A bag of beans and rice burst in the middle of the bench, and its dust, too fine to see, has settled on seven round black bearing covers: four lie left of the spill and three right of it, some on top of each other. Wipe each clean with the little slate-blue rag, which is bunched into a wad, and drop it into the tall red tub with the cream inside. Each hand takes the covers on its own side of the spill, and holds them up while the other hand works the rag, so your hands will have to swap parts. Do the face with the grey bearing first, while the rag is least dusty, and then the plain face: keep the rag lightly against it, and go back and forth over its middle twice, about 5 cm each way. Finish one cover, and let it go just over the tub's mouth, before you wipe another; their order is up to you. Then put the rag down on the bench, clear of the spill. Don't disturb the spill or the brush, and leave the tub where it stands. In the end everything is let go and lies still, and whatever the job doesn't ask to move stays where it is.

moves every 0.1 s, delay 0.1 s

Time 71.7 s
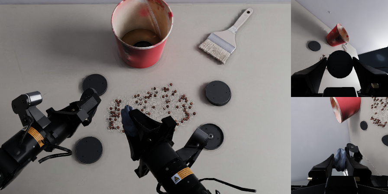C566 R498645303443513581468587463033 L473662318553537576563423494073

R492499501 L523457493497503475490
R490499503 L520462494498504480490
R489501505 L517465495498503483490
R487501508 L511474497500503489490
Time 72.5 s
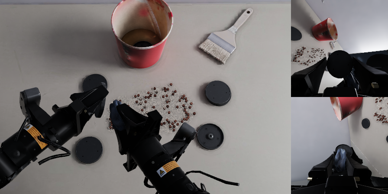C566 R492645306443513581469588464033 L481650316564525572536407500073

R491500506 L502488500503501498490
R493500504 L502489501503501499490
R493500503 L501492500
R492499502 L501496500
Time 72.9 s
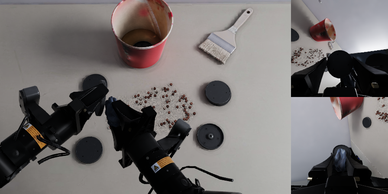C566 R490645308442513581469588464032 L482647316565522573535406497073

R491499502
R494500502
R495500501
R496500500 L501501499
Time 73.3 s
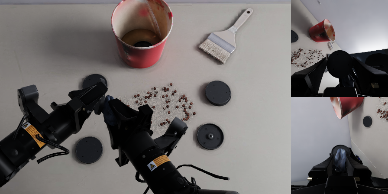C566 R489645308443513581468587464032 L481646316565522573535406497073

R496500500 L501501499
R496500500
R497500500
R497500500
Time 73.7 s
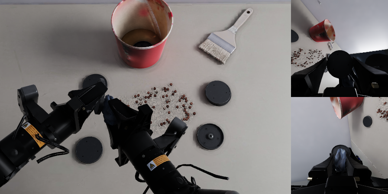C566 R488645308443513581468587463032 L481646316564522573535406498073

R497500499 L502500499
R497499499 L502500499
R498499499
R498499499
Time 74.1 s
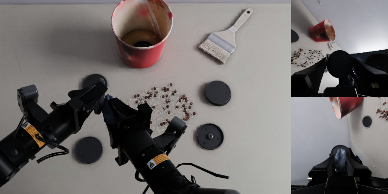C566 R488645309442514581468587462032 L481646316564522573535406498073

R498499499
R498499499
R499499499
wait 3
R498502507
R498505516501499500490
R496510528 L502500498
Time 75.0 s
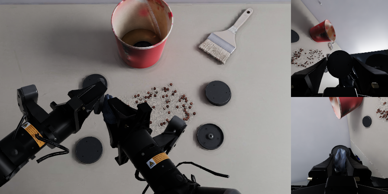C566 R488646310442514580469587462032 L481647316564523573535406498073

R494512536 L502499498
R497508531
R497504526501501503490
R498501524502502503490
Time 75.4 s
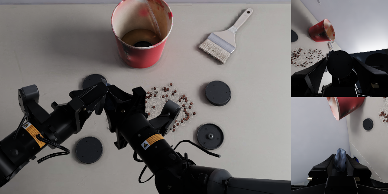C566 R486651319441516579472588461032 L482646316565522573536407497073

R502495508502502503490
R504489491501501503490
R508483475501502503490
R510479463501502503490
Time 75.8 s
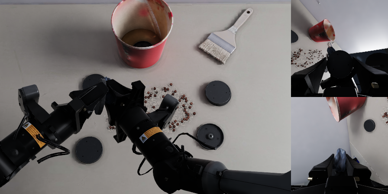C566 R486652322442516580471587461032 L482646316565522573536407496073

R510478457 L497502501
R510479460 L496504502
R510479464 L496505503
R507487485 L495505504499497501490
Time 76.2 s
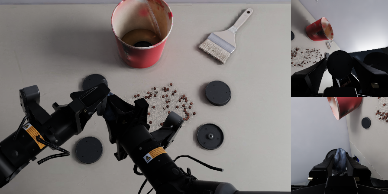C566 R487648311442515580470587462032 L483645315567520572533406495073

R502494504 L495506504499497502490
R498501521 L496506503499498502490
R497506532 L497505502
R497507536 L500504500
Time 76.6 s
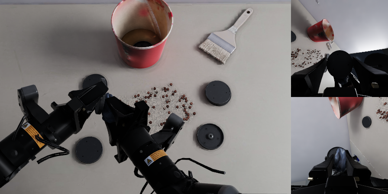C566 R486648313441514579470588462031 L481646316565521573534406497073

R498508535 L502501499
R499506533 L503498498
R503498513501502502490 L504497497
R507491493501502502490 L503497498
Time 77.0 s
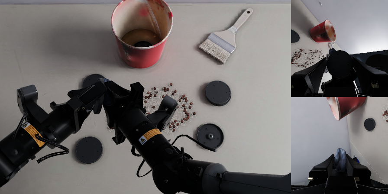C566 R485652322440515579471588462031 L481647317564523574536407498073

R510485475501502502490 L503497498
R512481463501502503490 L502497499
R512479460501501503490 L501498500
R511479462502501502490
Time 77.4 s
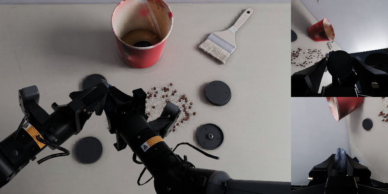C566 R486650314442516579471587461031 L482646315566521572534406496073

R511478465502501502490 L498502502
R519484474502502502490 L497502502
R526491479502501502490 L497502502
R526502488504493498490 L497506500504501508490
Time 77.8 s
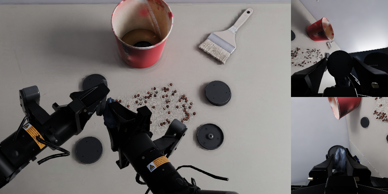C566 R489646306441515580470587461031 L483646315566520572534406496073

R527514499506488494490 L498510497508504514490
R525520505507484490490 L499514494512507519490
R523522506506482489490 L499517493513508520490
R520519503506482488490 L498519492513508521490
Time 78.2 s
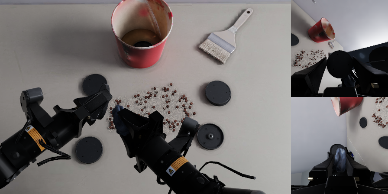C566 R495650305428516568486592464031 L483650313567525569548414484073

R519516499506482487490 L497518492513508520490
R515512494507484486490 L497518493514509520490
R513510491508485486490 L496518493514510520490
R510506493519487483490 L497517493514510519490
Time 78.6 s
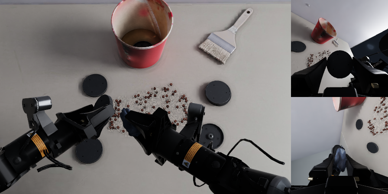C566 R498654304419523554507595469031 L482655311568530567562428469073

R509504495529489480490 L498515493514510519490
R507501497542489475490 L499512495515510518490
R508500499549488472490 L499511496515511518490
R507499500554487470490 L500507498518511520490
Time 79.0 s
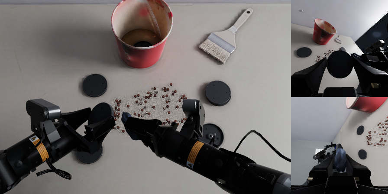C566 R498655303417527549534594506031 L481661309569535564571449452073

R507499500556486469490 L500503499522512521490
R507499499557486467490 L500500500525512522490
R507499499558485467490 L498499501525512522490
R507499499557486468490 L499502500521511520490
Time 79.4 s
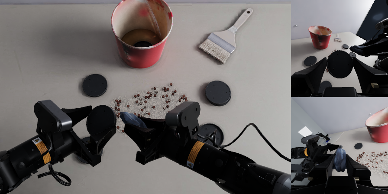C566 R498655303418528549556552564031 L482662308570536561570481432073

R507499499556486469490 L500505499518511518490
R506499499551487472490 L502508497516511517490
R506498499546489475490 L503511496515512517490
R502502496533488481490 L503513495514513518490
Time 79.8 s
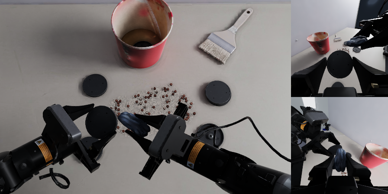C566 R498656303418528549544476587031 L483664307571539559559513420073

R498506493522486485490 L502513495513513517490
R495510491512484487490 L501513494513513517490
R494512492508483487490 L501514494513514517490
R493514493504483488490 L500515494513514517490
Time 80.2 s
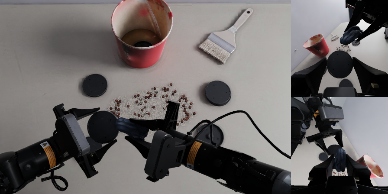C566 R496658301415534540519450584031 L483668305572544554542534416073

R493515492503483488490 L499515494513514517490
R492517491503483488490 L499513494513514516490
R491518490503482487490 L500512494513514516490
R489516494500488492490 L500508496509510511490
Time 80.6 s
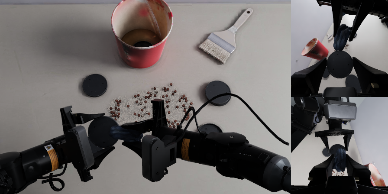C566 R494663299415545527496443582031 L484672304572549549523550417073

R489512496498494498490 L499505498504505506490
R491507497496499502490 L498503500
R492505497496500504490 L498501501
R492503498496500504490 L498500501
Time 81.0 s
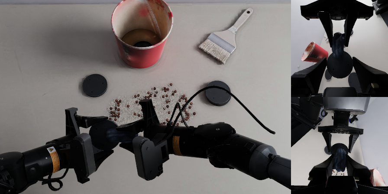C566 R491668300417551522485441580031 L484674302572551546512557419073

R492502498496500504490 L498500501
R493500496496500505490 L498500502
R494501496495500505490
R495502498496500504490
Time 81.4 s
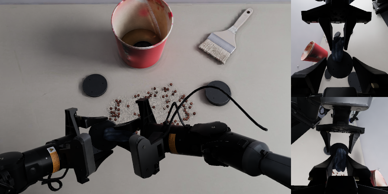C566 R490669301417551521485442580031 L484674302572552547512556418073

R496503498496500504490
R498502497496501504490 L502498500
R499501496495501504490 L502497499
R500501496495501503490 L502497500
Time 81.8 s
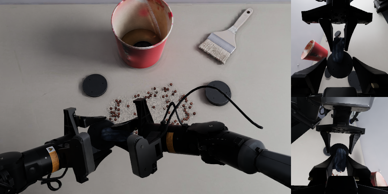C566 R488670301416550521484441579031 L483675303571553547513556418073

R500501496495501503490 L502498500
R500501496495502503490 L502498500
R500501496495501503490 L502497500
R501501496496501502490 L502498500
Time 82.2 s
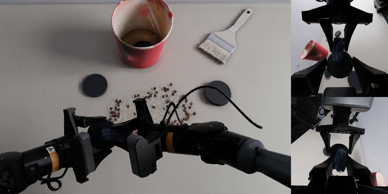C566 R488670301415549520485441580031 L483675303571553547513556418073

R501502496497501501490 L501498500
R502502498
R502502499
R502502499
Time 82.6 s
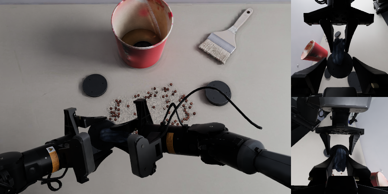C566 R488670301415548520487443581031 L483674303571552547513556418073

R501501499
hold
hold
hold
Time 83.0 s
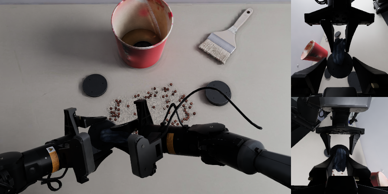C566 R488670301415548520487444582031 L483674303571552547513556418073

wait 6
R493501500500499501490
R486502500
R472502499
R460503498
R467501499
R473500501 L502499499
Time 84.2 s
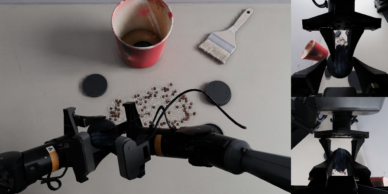C566 R481671299415548519487445582031 L483675303570553547513556418073

R475499501 L502499498
R489499503 L502499498
R504499505 L502500498
R522498506 L502500499
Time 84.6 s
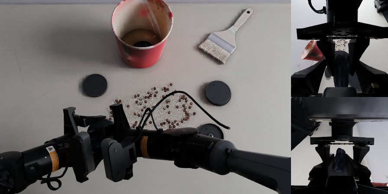C566 R475672299414548519487445582031 L483675303571553547513556418073

R535498507
R533499508 L499501500
R529500508 L497502501
R526500508 L497502502
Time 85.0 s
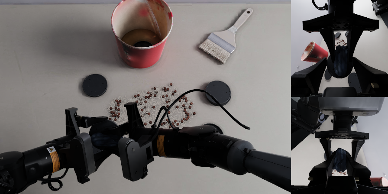C566 R484670299414547518486444582031 L484674302572551546512556418073

R510501506 L497502502
R494502504 L497502501
R476503502 L497502501
R463503502 L498502501
